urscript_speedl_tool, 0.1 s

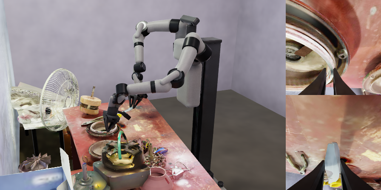R -66 747 1839, -29 89 -34, 81 4 -59, 22. L -191 769 1558, -25 96 -12, 42 0 -91, 10. Camera 821, 0 34 94, 100 0 0

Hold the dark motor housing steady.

speedl(in_tool([0.055, 0.003, -0.012, -0.01, -0.06, -0.12]), a=5) # right
rq_move(255) # right
speedl(in_tool([0.000, 0.000, 0.000, 0.00, 0.00, 0.00]), a=5) # left
rq_move(255) # left
